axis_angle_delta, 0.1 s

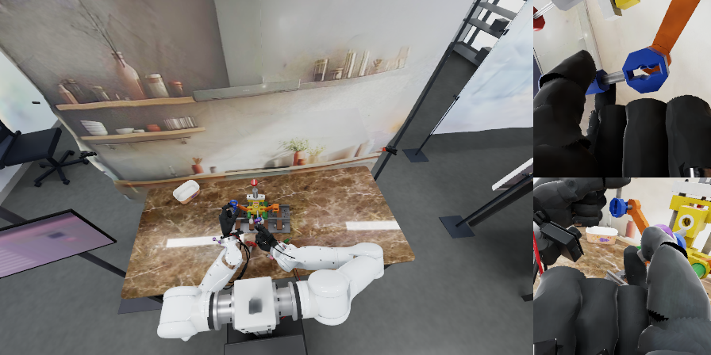R 382 -22 242, 96 15 25, -10 -64 76, 9, tips 17 -134 201, 20 -151 184, -24 -127 100, -12 -128 91, 9 -120 81. L 468 86 300, 53 -68 51, 79 62 -1, 14, tips -17 131 200, -10 147 189, -28 125 101, -16 123 93, 2 118 87. Camera -116 -40 1262, 62 -4 -79, -9 -100 -2

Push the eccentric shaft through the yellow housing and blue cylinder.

right position: 0.1 0.7 0.6; rotation: 0.64 0.61 -0.47 3.2; gripper: 0.0; thumb: 0.0 0.0 0.0; index: 0.0 0.0 0.0
left position: 0.0 0.0 0.0; gripper: 0.0; thumb: 0.0 0.0 0.0; index: 0.0 0.0 0.0; middle: 0.0 0.0 0.0
